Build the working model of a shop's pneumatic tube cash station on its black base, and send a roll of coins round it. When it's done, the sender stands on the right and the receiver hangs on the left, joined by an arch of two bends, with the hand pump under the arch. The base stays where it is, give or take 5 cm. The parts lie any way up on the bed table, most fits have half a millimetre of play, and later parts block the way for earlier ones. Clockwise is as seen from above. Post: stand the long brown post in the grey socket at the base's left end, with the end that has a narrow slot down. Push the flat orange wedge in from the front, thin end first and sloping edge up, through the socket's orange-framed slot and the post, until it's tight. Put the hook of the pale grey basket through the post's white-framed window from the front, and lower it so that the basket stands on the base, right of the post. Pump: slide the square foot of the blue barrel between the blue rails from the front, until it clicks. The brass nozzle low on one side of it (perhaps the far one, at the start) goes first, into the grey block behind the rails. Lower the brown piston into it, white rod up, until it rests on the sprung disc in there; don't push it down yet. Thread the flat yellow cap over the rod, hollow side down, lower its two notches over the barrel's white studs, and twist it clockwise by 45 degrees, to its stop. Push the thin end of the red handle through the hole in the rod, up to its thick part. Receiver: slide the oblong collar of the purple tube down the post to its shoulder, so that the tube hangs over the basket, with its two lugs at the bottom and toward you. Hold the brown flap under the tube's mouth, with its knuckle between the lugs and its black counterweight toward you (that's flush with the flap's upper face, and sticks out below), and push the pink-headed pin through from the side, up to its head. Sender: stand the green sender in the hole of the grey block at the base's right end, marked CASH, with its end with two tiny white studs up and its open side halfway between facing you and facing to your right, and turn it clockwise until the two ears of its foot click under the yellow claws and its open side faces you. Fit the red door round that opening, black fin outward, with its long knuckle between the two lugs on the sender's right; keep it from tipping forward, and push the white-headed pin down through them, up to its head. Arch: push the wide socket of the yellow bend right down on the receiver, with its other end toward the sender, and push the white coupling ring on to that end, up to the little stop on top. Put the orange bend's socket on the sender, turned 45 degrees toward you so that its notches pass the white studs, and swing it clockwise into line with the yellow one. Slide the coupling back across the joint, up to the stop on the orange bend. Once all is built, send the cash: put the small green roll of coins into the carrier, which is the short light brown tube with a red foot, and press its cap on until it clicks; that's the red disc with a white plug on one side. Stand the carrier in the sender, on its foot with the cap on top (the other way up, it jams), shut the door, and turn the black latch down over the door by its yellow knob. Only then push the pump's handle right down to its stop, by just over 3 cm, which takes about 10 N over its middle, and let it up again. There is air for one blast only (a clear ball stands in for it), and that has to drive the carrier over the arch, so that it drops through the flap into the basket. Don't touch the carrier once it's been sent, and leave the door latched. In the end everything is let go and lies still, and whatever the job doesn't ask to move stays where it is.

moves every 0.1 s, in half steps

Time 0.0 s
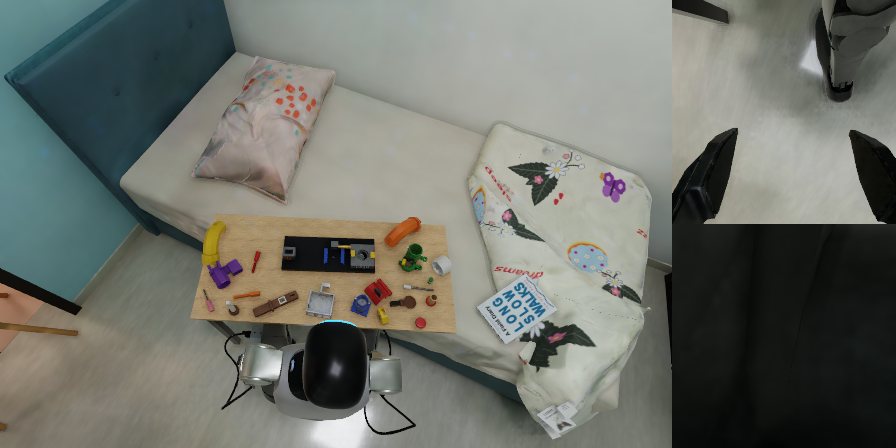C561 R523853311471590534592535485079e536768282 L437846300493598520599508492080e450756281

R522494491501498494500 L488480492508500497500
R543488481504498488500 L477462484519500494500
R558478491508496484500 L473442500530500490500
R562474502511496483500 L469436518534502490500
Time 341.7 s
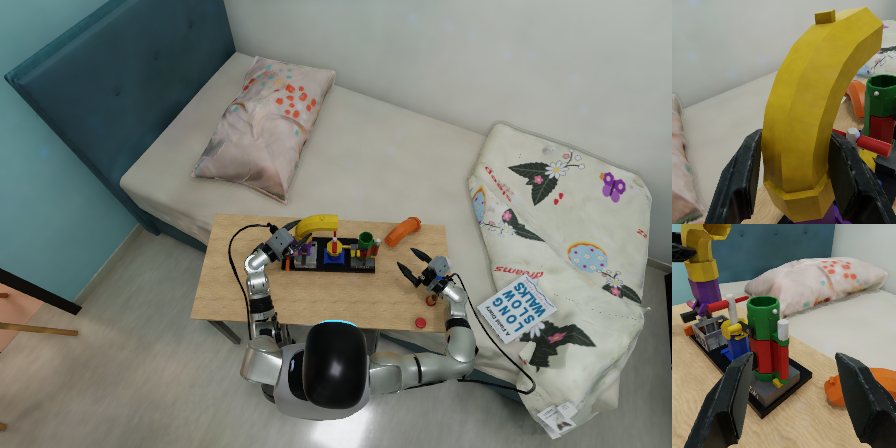C561 R554743357429501570570500571059e578727284 L483732373574501568565529429043e458751301

L502510501
L502506501
L502506501
L502504501
L503504499
L503504499
L503504499
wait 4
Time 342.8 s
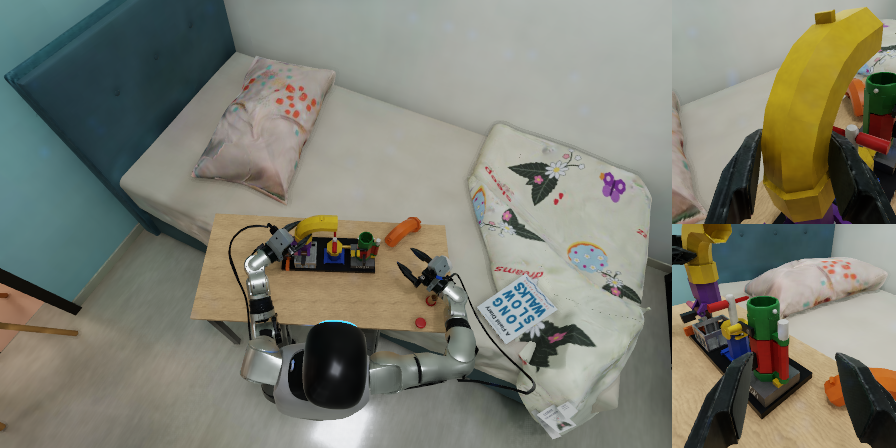C561 R554743357429501570570500571059e578727284 L483733373573502568565528429043e458752301

hold
hold
hold
L500510500
L498520499
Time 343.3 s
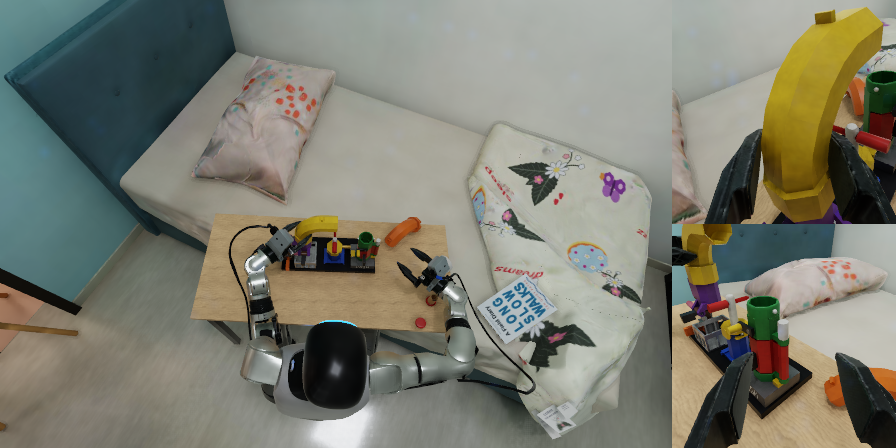C561 R554743357429501570570500571059e578727284 L483734373573502568565529429043e458752301

L498526499500502500490
L496526498
L496526498496502500490
L496526500493500501490
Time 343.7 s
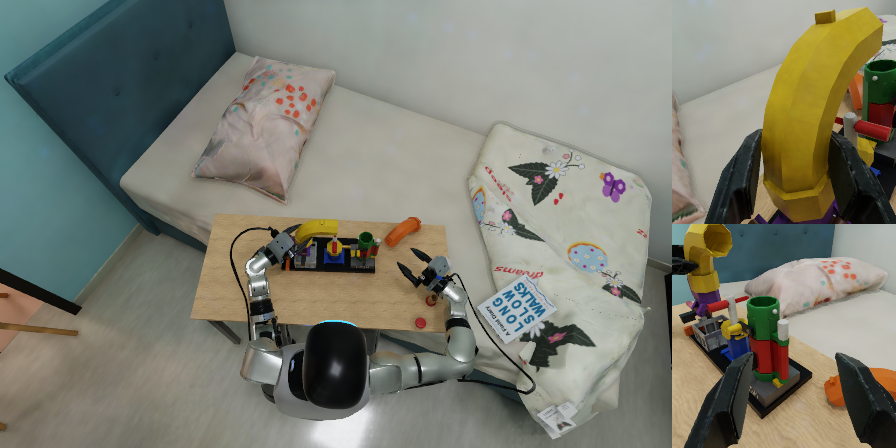C561 R554743357429501570570500571059e578727284 L483737373574502567564530429043e458753300

L497522501493500501490
L497518501493500501490
L496518500493500501490
L496518500493500501490
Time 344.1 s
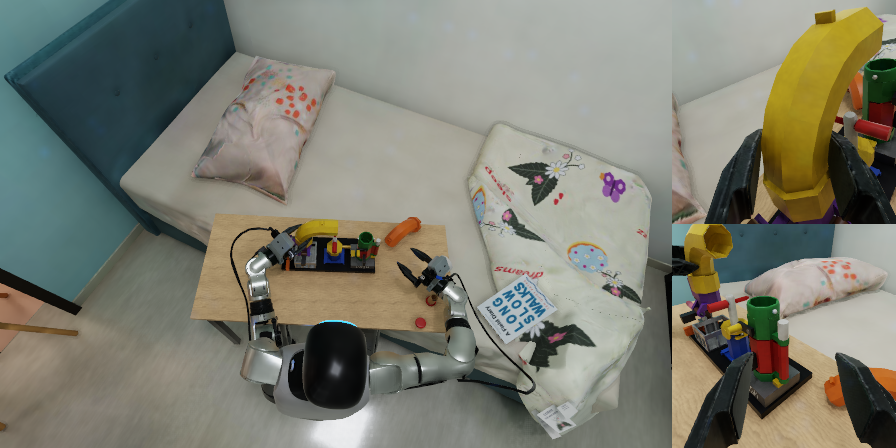C561 R554743357429501570570500571059e578727284 L483737373574502567563530429043e458753299

L496518500493500501490
L496518500491500500490
L494518499491500500490
L494518499491498500490
L493518501491498500490
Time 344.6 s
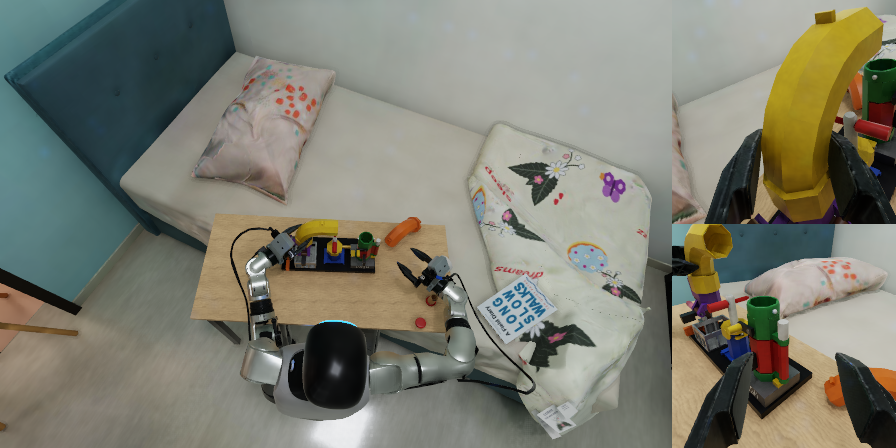C561 R554743357429501570570500571059e578727284 L483737373574502567563530429043e458753299

L495516502493498501490
L496516500493500501490
L496518500493500501490
L496516500493500501490
R524514496487522503510 L496508498496500500490
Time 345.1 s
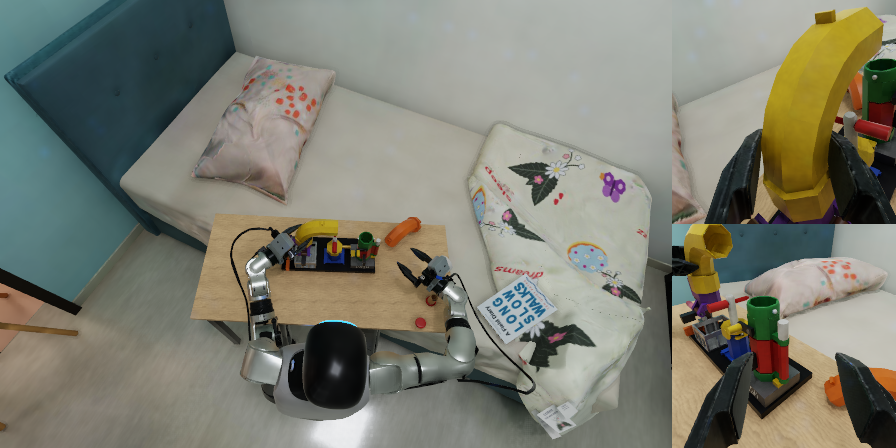C561 R555743357430502572572501570061e578726284 L483737373574501567563530429043e458753299

R549526495478542504510 L497500496500500500490
R564542501464568509506 L496500498500500500518
R564554510457582510500 L498502499500500500518
R564564512452590512500 L481504484500500500515
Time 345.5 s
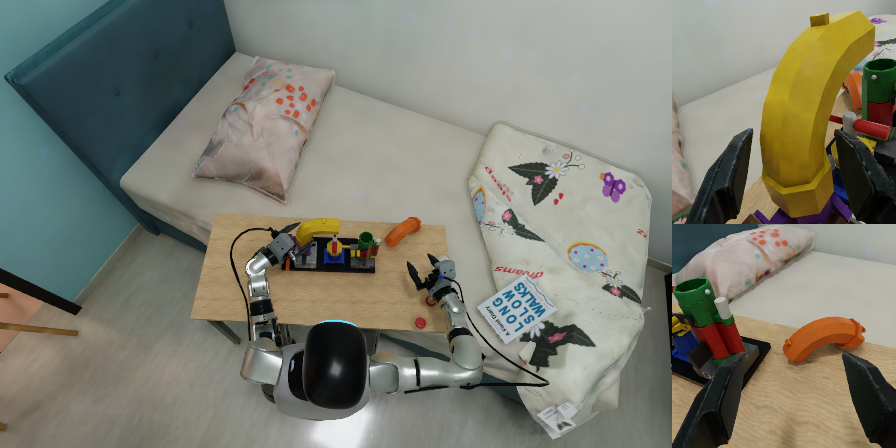C561 R566748358459515590591511539069e579719278 L483737373574501567563530429058e458753299

R564572510450590511500 L464504469
R564572507448588510500 L445500462497502496500
R564570505449586508500 L438498462495502493500
R559568503449584508500 L415506469484504483500
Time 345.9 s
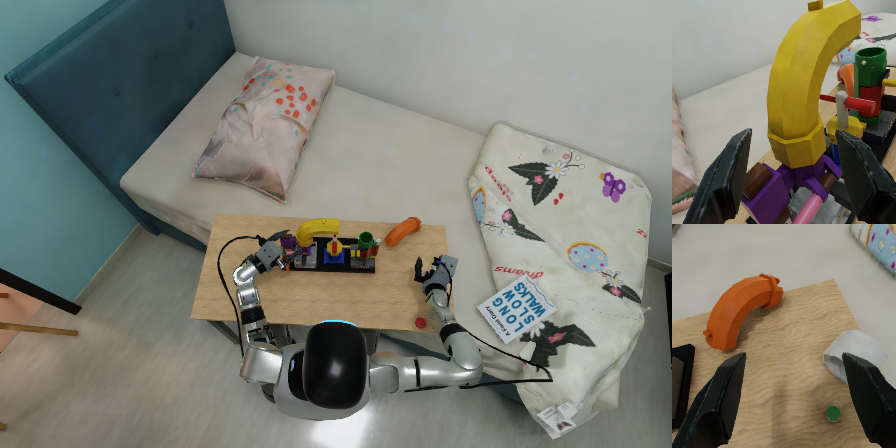C561 R579761360516544588595519474069e578721280 L474739366575502566563528428060e453754295

R560568501450584506500 L394514474476506477500
R562562502451582505500e479582565 L389516480473506473500
R564554501454580502500 L397518482474504471500
R551534505465566498500 L420514485479502474500
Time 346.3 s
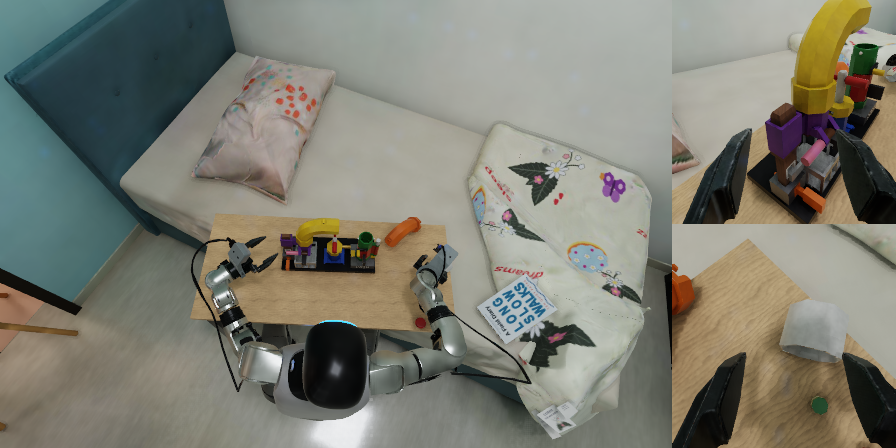C561 R587771362549566557570509429069e574733292 L456742363577503564563509423060e444751294

R536532504470552496500 L438510489484502479500e453476492
R521524499482530496500 L465502494491502487500e464482491
R513512496489514495500e483518516 L484500496496500494500
R509502496496502494500e495512502 L496498500
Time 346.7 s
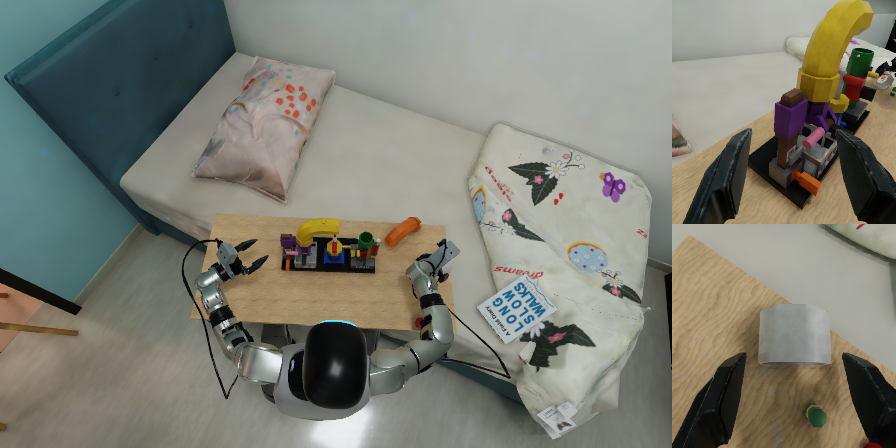C561 R590775362558571540556501417069e569736299 L451743362578501562562500422060e439748294

R499496502 L492498498
R501492503 L494496499
R498496504 L494496499
R498496504 L494496499
R498496504 L494496499
R498496504 L494496499
R498496504 L494496499
R498496504 L494498499
R498496504 L494498499
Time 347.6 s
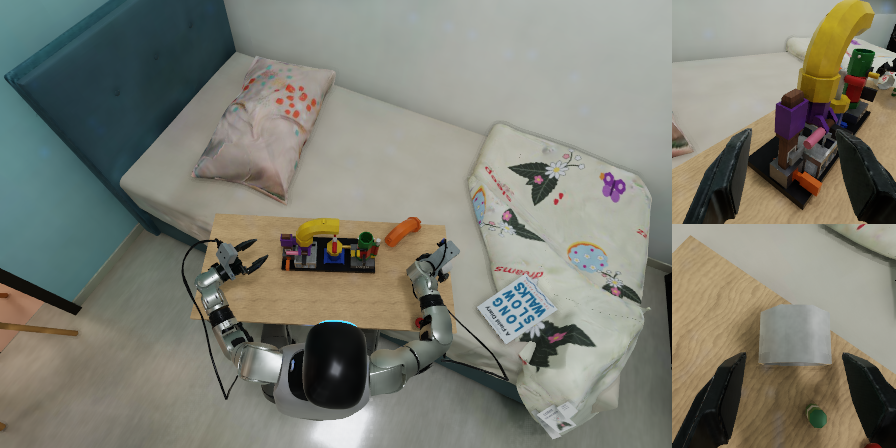C561 R590775362558571540556501417069e569737299 L451743362578501563563500422060e439748294

R498496504 L494498499
R498498504 L494498499
R496498503 L494498499
R496498503 L494498499
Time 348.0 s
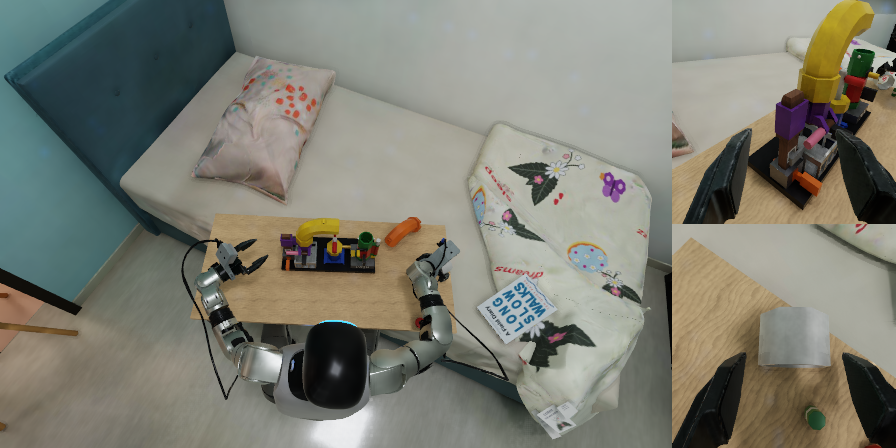C561 R590775362559570540556500417069e569737299 L451743362578501563563500422060e439748294

R496498503 L494498499
L496500500
hold
hold
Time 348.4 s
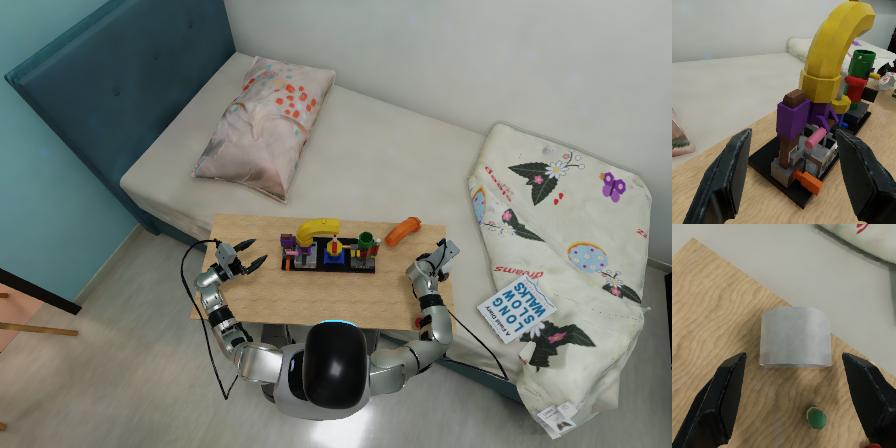C561 R590775362559570540556500417069e569737300 L451743362578501563563500422060e439748293

R508512506500502500500
R520526510
R529532510
R530530508
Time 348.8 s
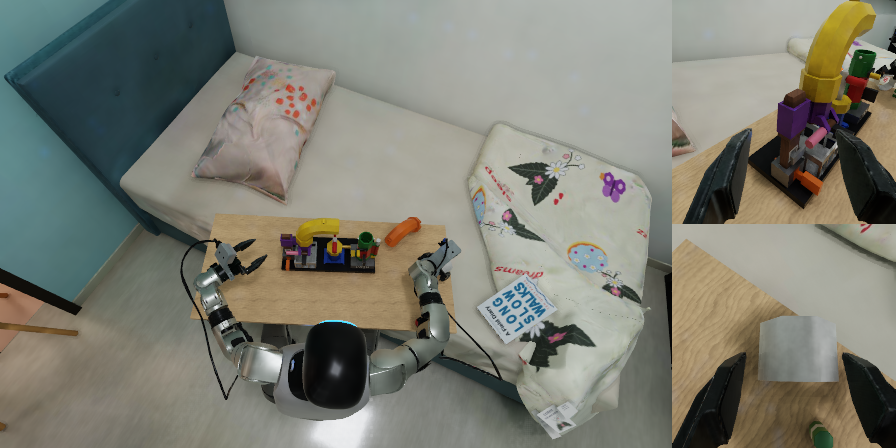C561 R593778364559570540556501417069e567738301 L450743362577501563563500423060e439748293

R526528511e478516518
R524528510e476514521
R521516504498502499460
R518506496498504499460
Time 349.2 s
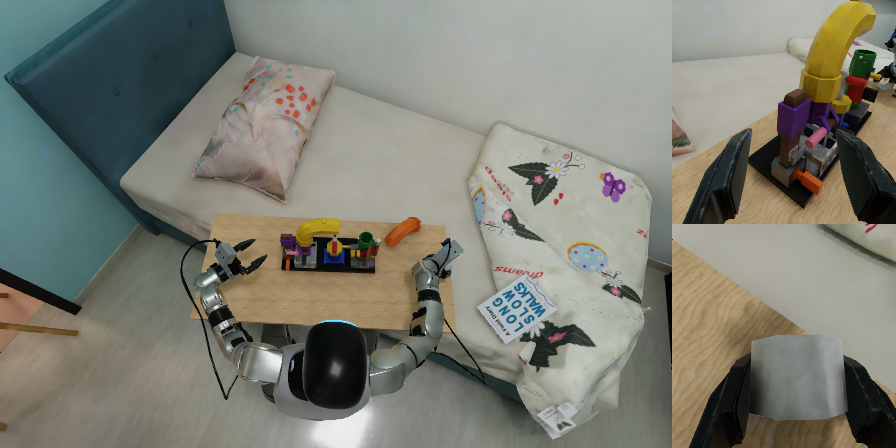C561 R596782366559570540555500417055e564740304 L450743362577501563563500423060e439748293

R503502499498500499460
R500502500498500499460
R500502500498500499460
R500502500500500500460
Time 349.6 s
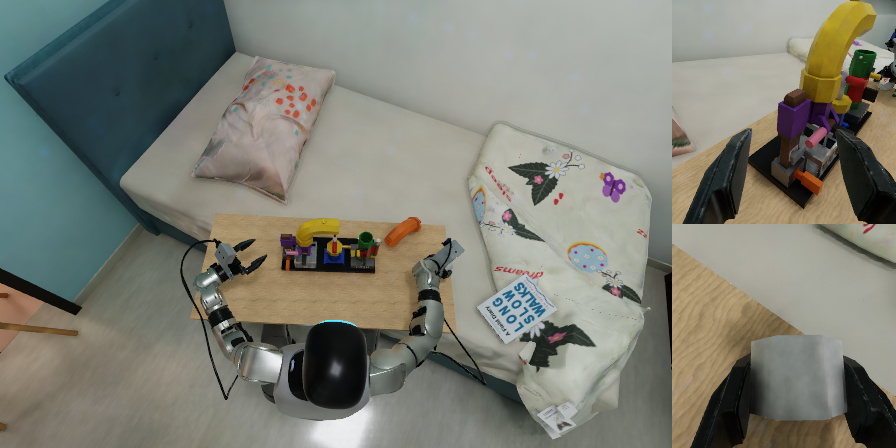C561 R596782366560570539555500416054e564739304 L450743362577501563563500423060e439748293

hold
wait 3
R498474499
R500448500
R476418504504486487490
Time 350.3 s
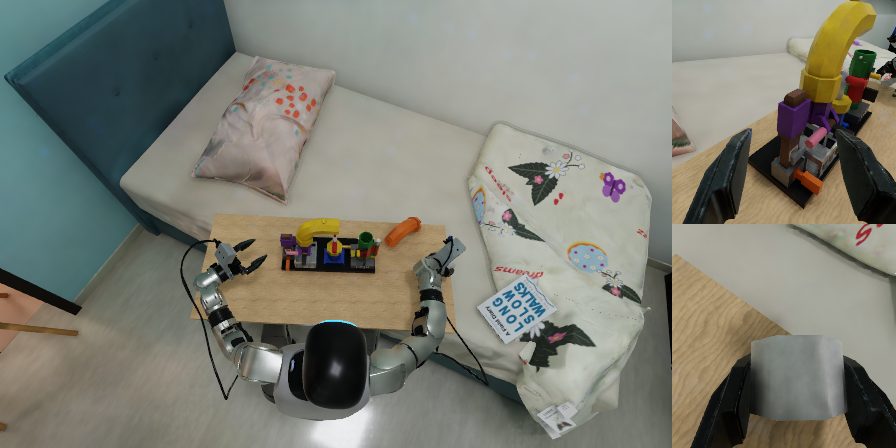C561 R597776366561568540556499417054e566738303 L450743362577501563563500423060e439748293

R456400507508474475490
R425386512515454456490
R405382515519442445490e521500466
R392384515522432433490e517500470
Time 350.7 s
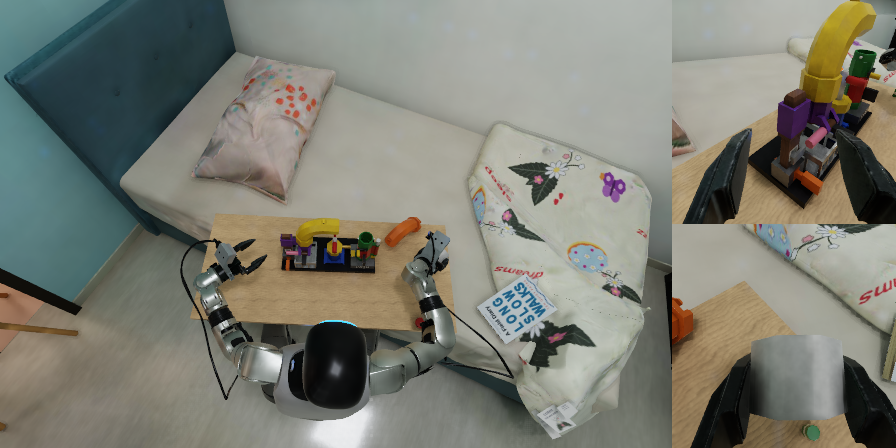C561 R584759367562549562575487435054e571736297 L450743362577501563563500423060e439748293

R389378516526430426490
R390382514529430423490
R385402512525428423490
R383416511525428423490
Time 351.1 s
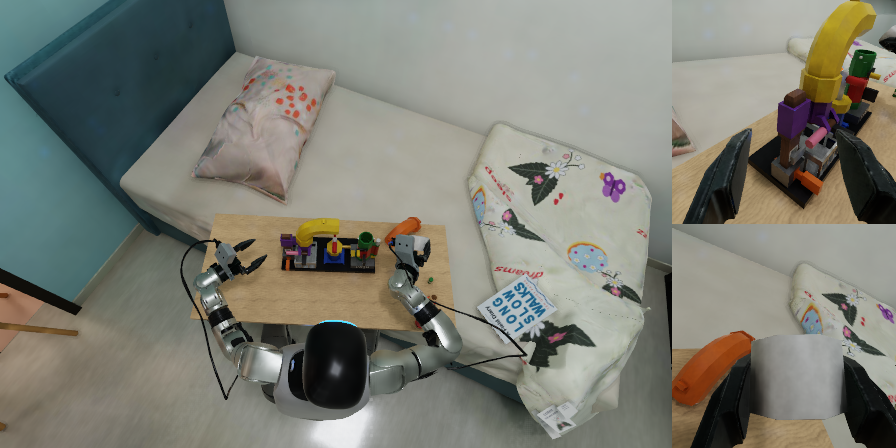C561 R565740370540513591585458468054e573733294 L450743362577501563563500423060e439748293

R384424509526430421490
R384436509526430421490
R386444508526430421490
R385456507525430423490
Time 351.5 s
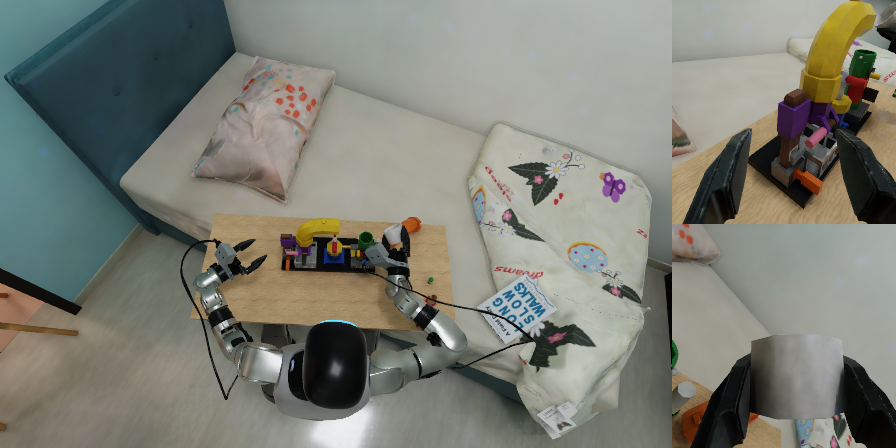C561 R544729372496489599566425494054e575728294 L450743362577501563563500423060e439748293

R385468507525430423490
R389484507525430423490
R391494508525432423490
R403512505522440433490
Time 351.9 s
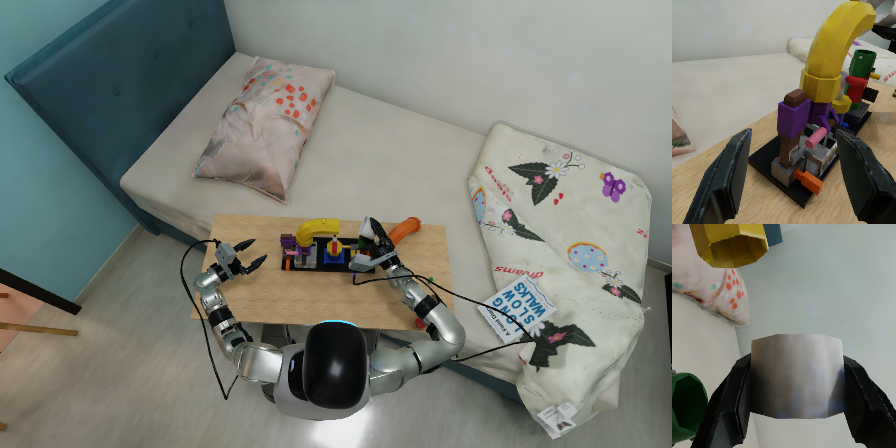C561 R523725374449487585527404502054e573726298 L450743362577501563563500423060e439748293

R419526506518448442490
R439526505512468463490
R450518506505484480490
R475506505503496495490
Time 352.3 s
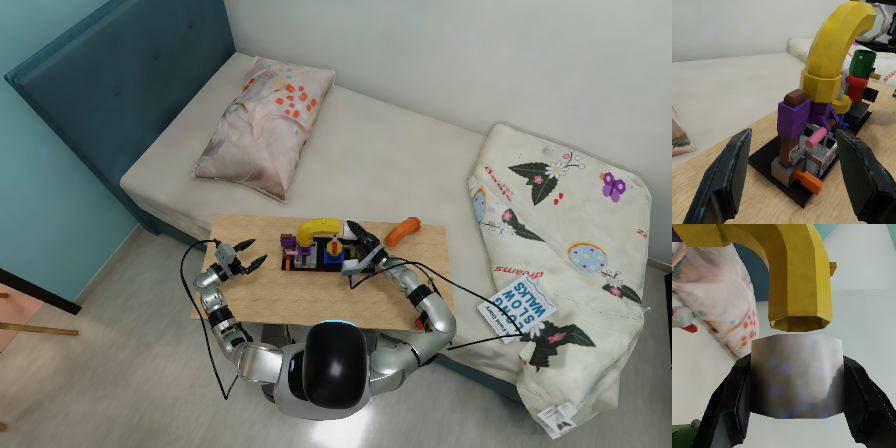C561 R511730374430496571505400499054e569727304 L450743362577501563563500423060e439748293

R493494505e493512505
R504490506e498510499
R504482506504504504490
R504480506504502504490
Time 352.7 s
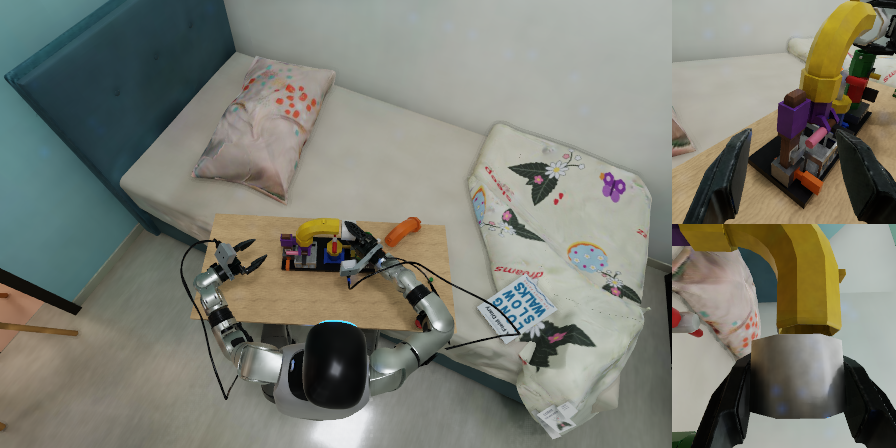C561 R510731374430497572503400499054e568728304 L450743362577501563563500423060e439748293

R504484504
R503486504
R503486504
R504486506
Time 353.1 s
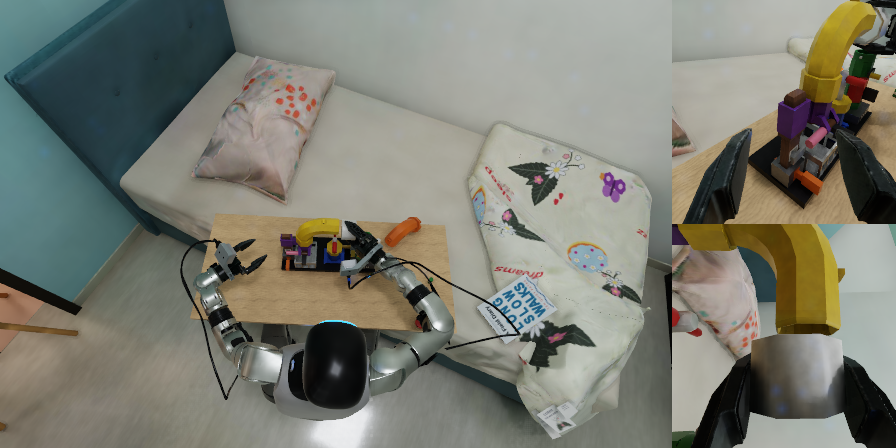C561 R510731374430497571503400499054e568728304 L450743362577501563563500423060e439748293

R504486506
R504486504
R503486504
R503484504
R503486504
R503486504
R503484508503498504490
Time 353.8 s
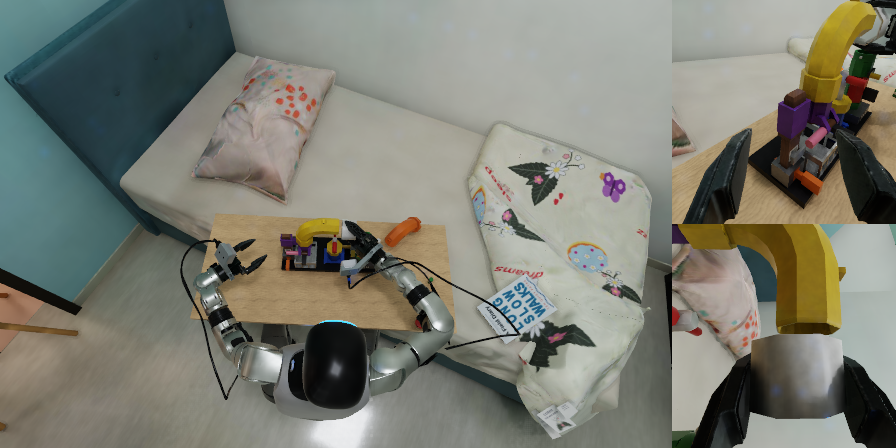C561 R510731374430497571503400499054e568728304 L450743362577501563563500423060e439748293

R502484510503494504490
R502484510502496505490
R499486506
R496486504
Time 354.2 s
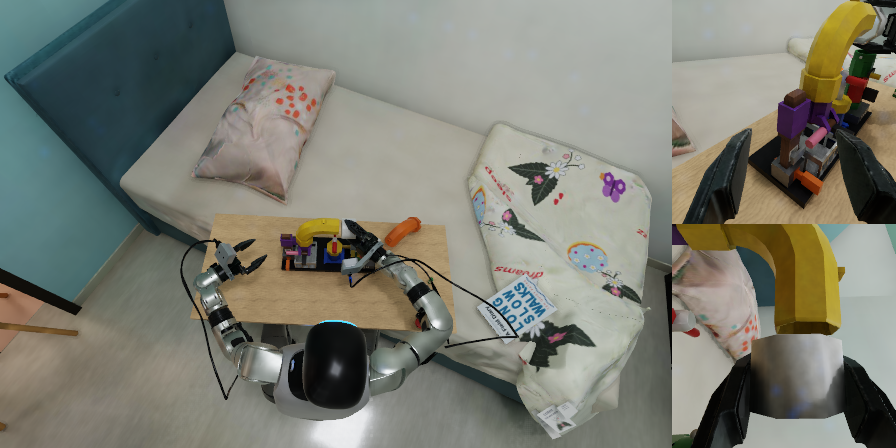C561 R510731375428497569503400499054e568728305 L450743362577501563563500423060e439748293

R496486504
R494486504
R494484504
R496484504
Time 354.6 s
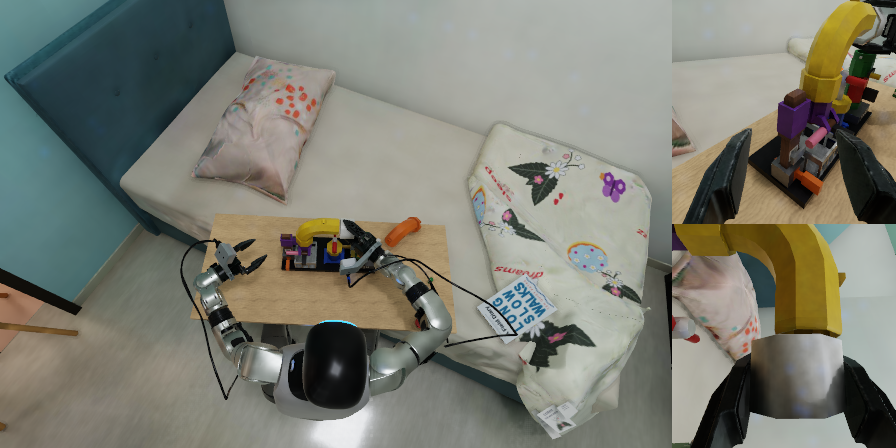C561 R509731375428497569504400500054e567729306 L450743362577501563563500423060e439748293

R498484504
R500486504
R500486504
R501486503
R501486503
R503484504
R503486504
R503486504
R502486505
R503486504
R503486504
R503486504
R504478506504502504490
R504470506505504507490
R504474506505504507490
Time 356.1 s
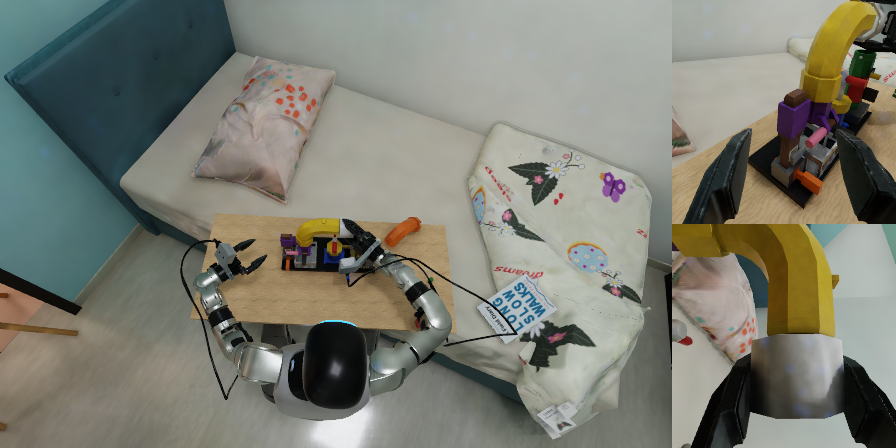C561 R509729375428496570504400498054e567728306 L450743362577501563563500423060e439748293

R504480506504502506490
R503484504
R503486504
R501486503
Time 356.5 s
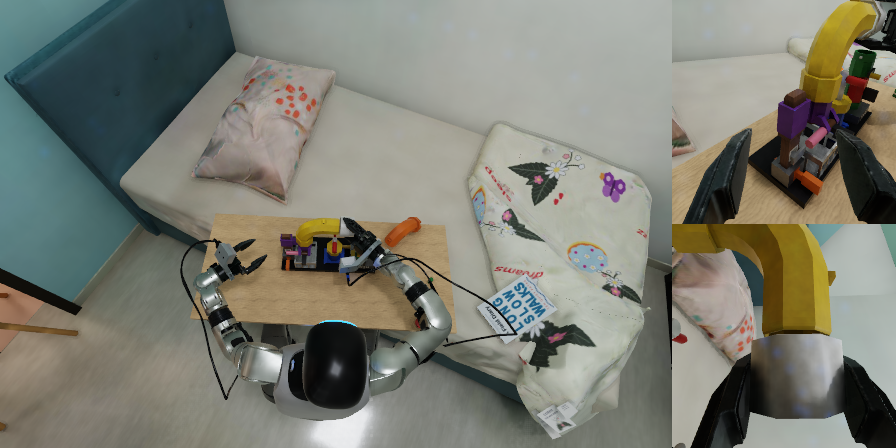C561 R509729375429495570504400498054e567728306 L450743362577501563563500423060e439748293

R501486503
R501486503
R501486503
R501486503
R501486503
R501488503
R501492503
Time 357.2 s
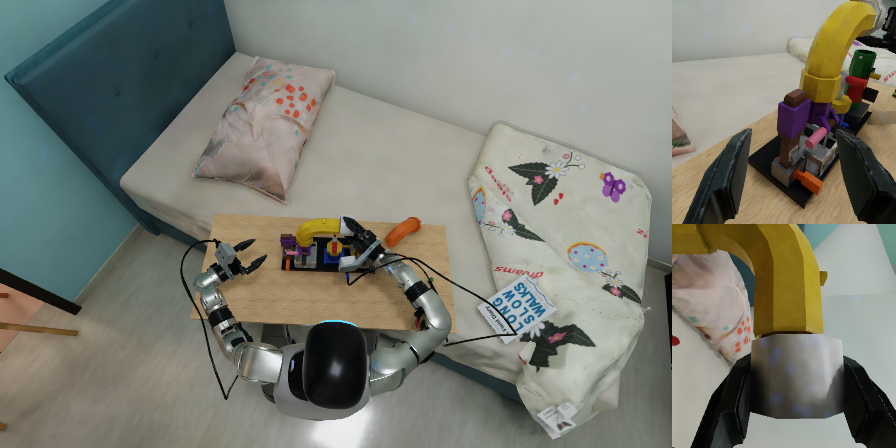C561 R509727376429494570506400497054e567728306 L450743362577501563563500423060e439748293

R502496501
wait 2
R501508498499500497490
R499516497497500496490
R499514497
R499514497
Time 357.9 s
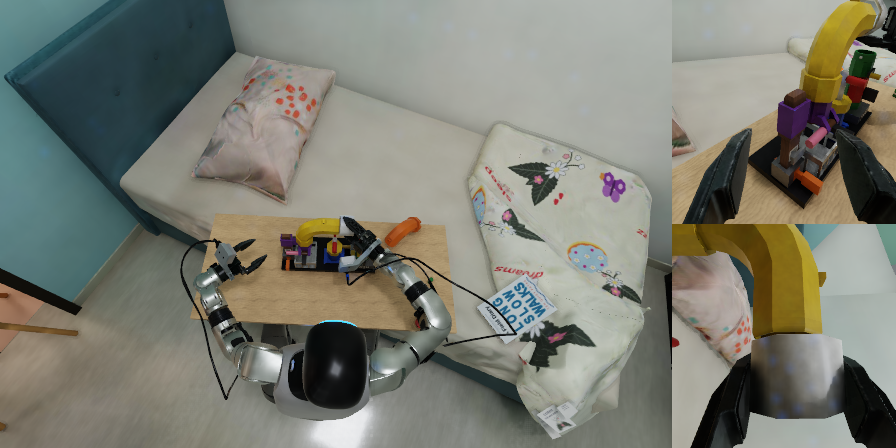C561 R509727375429493570506400497054e567728306 L450743362577501563563500423060e439748293

R501512498
R501510498
R501510498
R503510499
R502510501
R502510501
R504510502
R502510501
R502510501
R502510501
R503510499
R502510501
R500510500
R500510500
R500510500
R501510498
R501510498
R500510500
R500510500
R500510500
R500510500
R500510500
R501510498
R501510498
R500510500
R500510500
R500510500
R500510500
R500510500
R501510498
R501510498
R500508500
